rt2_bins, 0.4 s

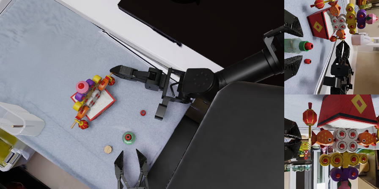R 406 -145 123, 95 33 -3, 3 1 100, 3. L 210 49 89, 62 -73 -27, -76 -65 0, 42. Camera 176 27 926, 12 -19 -97, -84 -55 0

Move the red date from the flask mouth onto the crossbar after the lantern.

0 128 128 128 128 128 128 255 128 128 128 128 128 128 141
